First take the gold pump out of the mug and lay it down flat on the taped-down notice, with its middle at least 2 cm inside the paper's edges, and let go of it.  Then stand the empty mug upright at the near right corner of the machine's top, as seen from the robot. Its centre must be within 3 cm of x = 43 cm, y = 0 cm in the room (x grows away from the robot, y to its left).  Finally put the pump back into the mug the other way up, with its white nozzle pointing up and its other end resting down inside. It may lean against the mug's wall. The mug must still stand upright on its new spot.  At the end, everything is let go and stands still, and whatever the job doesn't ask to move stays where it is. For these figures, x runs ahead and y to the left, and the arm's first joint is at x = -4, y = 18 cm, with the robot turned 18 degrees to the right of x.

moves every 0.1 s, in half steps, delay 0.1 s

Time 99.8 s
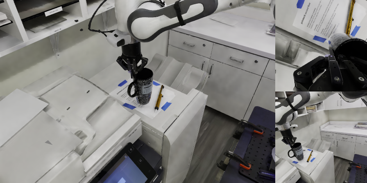C542 R495642434504600500598496479007e603550393

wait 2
R527498509
R555498518
R565496520
R585496521
R598494520
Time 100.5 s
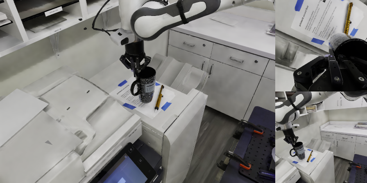C542 R500642437504600499598496479007e606548393

R603496517
R610496514
R614498515
R610498513
R612500515
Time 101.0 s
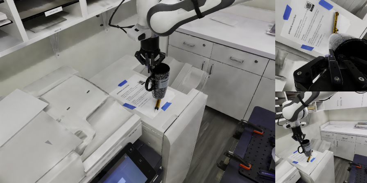C542 R516642443504600499598496479007e615542391

R610502514
R606504514
R595518509
R579528505
R564536501
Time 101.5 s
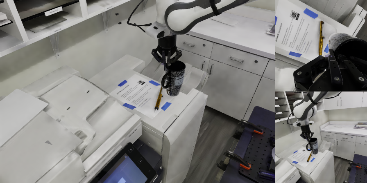C542 R533643448504600499598496479007e624536387

R544530496
R531530493
R518526492
R512524493
R510522494
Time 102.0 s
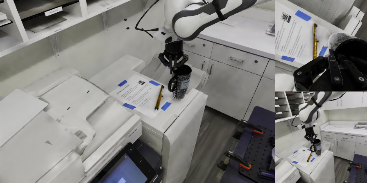C542 R539649448504600499598496479007e626535386

R507516496
R507516496
R505518497
R505522497
R502520499
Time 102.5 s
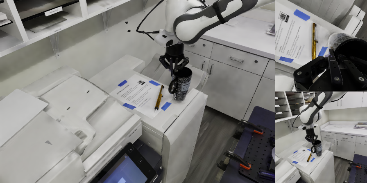C542 R540651448504600499598496479007e627535386

R502516499
R500512500500498500529
R500508500500498500529
R500506500500498500528
R500506498500500500518
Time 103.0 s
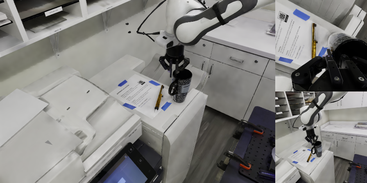C542 R540653448503600500598497479021e626535386

R500506498500500500510
R500506498
R502508499
R502508499
R500506498
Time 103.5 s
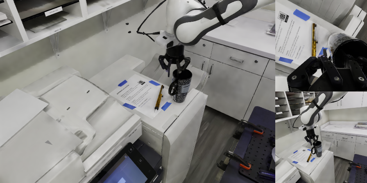C542 R540653448503600500598497479035e626535386

R500504498
hold
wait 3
R498472501
R498442501
R496414501
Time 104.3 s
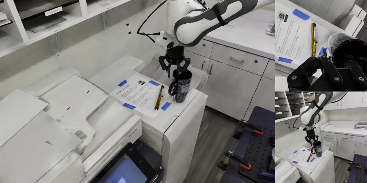C542 R540653448503600500598497479035e627535386

R500394498
R503404495
R506424491
R483458475499500496519
R460486459503500495519
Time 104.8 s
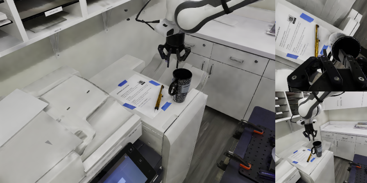C542 R538639449501600502598499479037e629534383

R446500452504500493516
R432510448510502492507
R424518457515504491500
R417524461518506492500
R431520477516506494500
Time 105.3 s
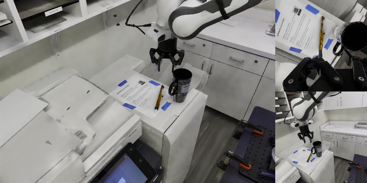C542 R529640439504600506598498481055e626535382

R429526479518506494500
R429532480522508495500
R421536477526508494500
R433530479522506495500
R443546482528506495500
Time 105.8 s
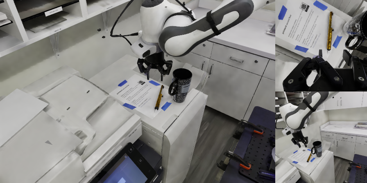C542 R517646433507598517598497479055e618538384

R453560491536508494500
R464560497536508496500
R489568503536508496500
R515570516536508494500
R533568527538508495500
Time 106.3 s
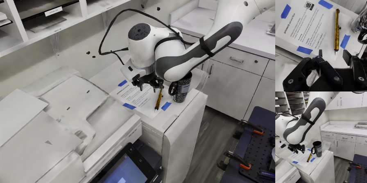C542 R512658429511593535597497477055e610543384

R531548524530508497500
R530538520523506499500
R526528519520506501500
R526522521518504502500
R524520518516504502500
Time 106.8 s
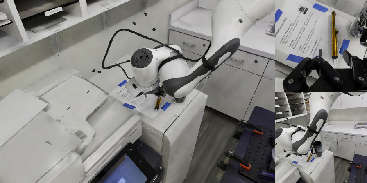C542 R517669431515587547597497475055e606545384

R520518517514504501500
R517514516514504501500
R513510515514504501500
R509508513512504503500
R509508513512502503500
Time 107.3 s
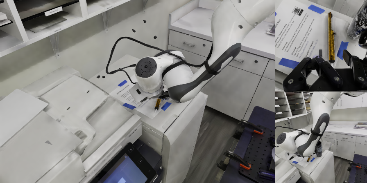C542 R521673432516585551597498474055e605545384

R509508515512502503500
R507504514512502503500
R503500513510504502500
R501496513508504502500
R499492512508502502500
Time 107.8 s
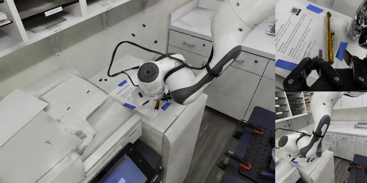C542 R523675433516584553597498474055e605546384

R497492512508502502500
R497492512508502502500
R498492510506502501500
R499494506
R499494504
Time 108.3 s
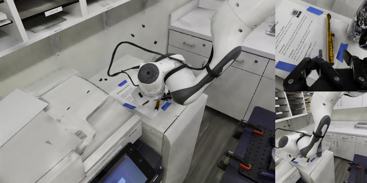C542 R523675434516582554596499473055e604546383

R499496504
R500496502
R500496502
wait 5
R501520494
R502542490
R501554488500498500500
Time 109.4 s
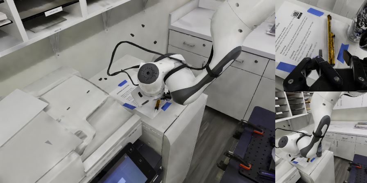C542 R522675434515582555596500473055e604546383

R501562488
R498556489
R496546493
R493532496
R490522498
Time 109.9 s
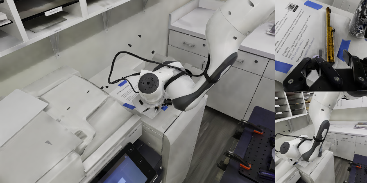C542 R524682432516581556596499474055e601549384

R490516498499500504460
R488512497499500504460
R488512497499498504460
R490514498499498504460
R492512498497498503467
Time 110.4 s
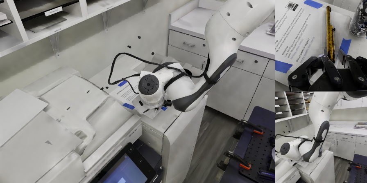C542 R523683432516581556596499474028e600549384

R496510499498500501477
R496508499498500501481
R498510500498500500481
R499510498498500500481
R499510498
R500508498
R500508498
R500508498
R499476498491500502490
R499444496485500504490
R501404496471500507490
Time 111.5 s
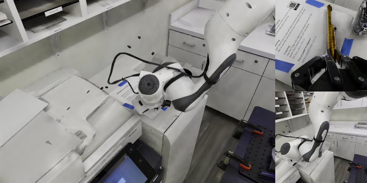C542 R522683432514582555596501474019e601549384

R505364495463500509490
R511334497456498510490
R515322496456496512490
R521364491469494509490
R528414486483494502490
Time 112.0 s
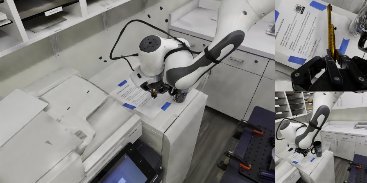C542 R518664434508594534596502471019e611542385

R532460479491494496490
R534486471494496492490
R533490475494496490490
R529486480496498493490
R526482488498498493490
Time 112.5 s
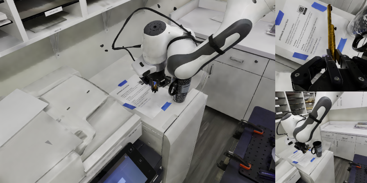C542 R519659433506596529596502473019e616539383

R520480493
R513484497
R509490498
hold
hold
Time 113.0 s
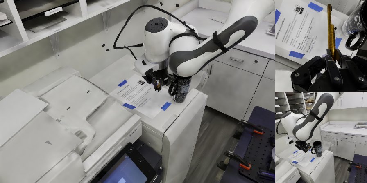C542 R522656431508596528596500474019e619537382

R498506501
R495504503
R493504502
R493504502
R493504502
R493504502
R493504502
R493502502
R493502502
R493500502
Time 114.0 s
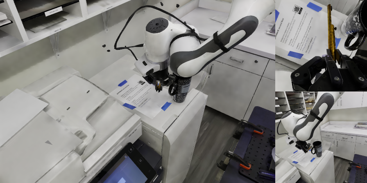C542 R523656431508596528596499474019e619537382

R493500502
R494500501
hold
hold
hold
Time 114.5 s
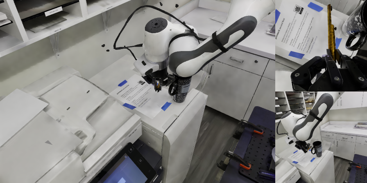C542 R522656431508596528596500474019e618538382

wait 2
R502462499495500503490
R503424497491500504490
R512380493485500504490
R527348490481498503490
R544334480476498504490
